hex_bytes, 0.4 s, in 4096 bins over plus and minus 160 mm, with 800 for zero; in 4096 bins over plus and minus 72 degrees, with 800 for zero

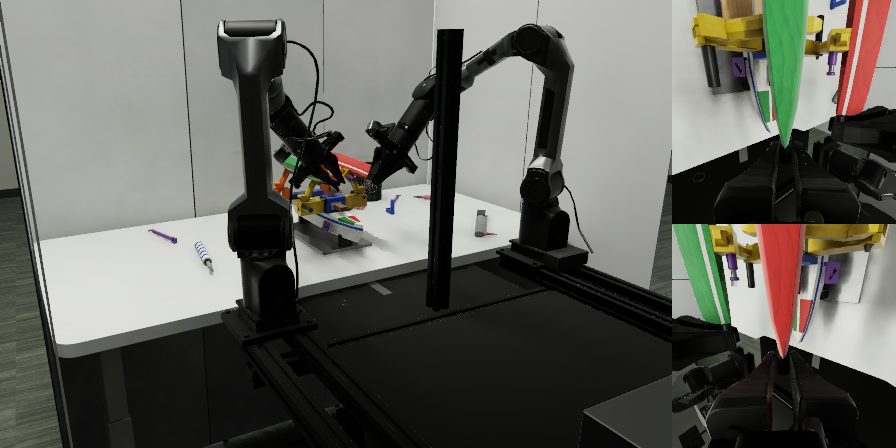R 84 281 1253, -57 76 -32, 66 65 37, 11. L -1 281 1207, 57 76 32, 66 -65 37, 10. Camera 453, 0 29 96, 100 1 0

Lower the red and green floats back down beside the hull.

8089CC69876D801805FFF80263D698897801804FFF
